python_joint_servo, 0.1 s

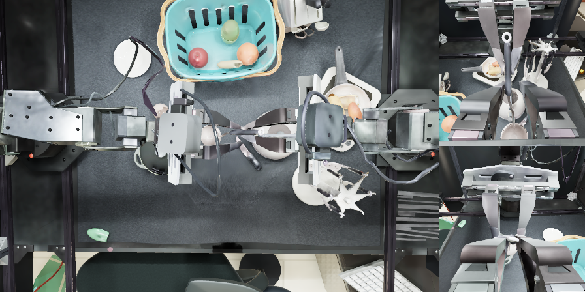R joints 2 -22 27 -5 18 7, -4 -31 334, 0 92 -39, 100 -1 -2, 7. L joints 0 -12 23 -9 16 6, -8 -13 310, -5 -89 -46, -100 5 2, 18. Camera -2 0 803, -5 3 -100, -1 -100 -3
right.servo_j([0.035, -0.383, 0.473, -0.086, 0.319, 0.126])
right.gripper.move(0.007)
left.servo_j([-0.004, -0.214, 0.397, -0.149, 0.282, 0.106])
left.gripper.move(0.018)

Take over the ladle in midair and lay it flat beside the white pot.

right.servo_j([0.034, -0.382, 0.471, -0.092, 0.322, 0.128])
right.gripper.move(0.000)
left.servo_j([0.005, -0.209, 0.389, -0.149, 0.285, 0.105])
left.gripper.move(0.000)
